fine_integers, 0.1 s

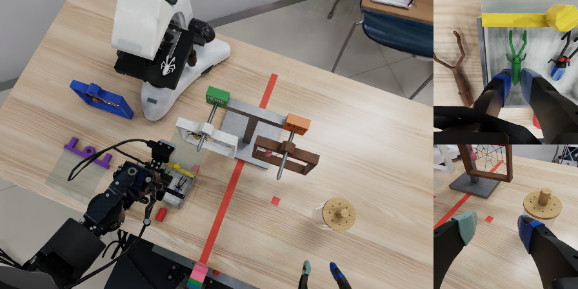R 178 -207 172, 88 40 -25, 41 -91 -1, 42. L 218 171 18, 13 -3 -99, -4 -100 3, 9. Camera 160 -3 820, 25 10 -96, 38 -93 0
17836,-20678,17167,-22507,-4775,-17321,4175,21804,17127,1771,31052,-636,2084,907

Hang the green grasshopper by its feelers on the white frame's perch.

17847,-20665,17169,-22506,-4772,-17305,4042,21904,17232,1938,31098,-610,2101,824
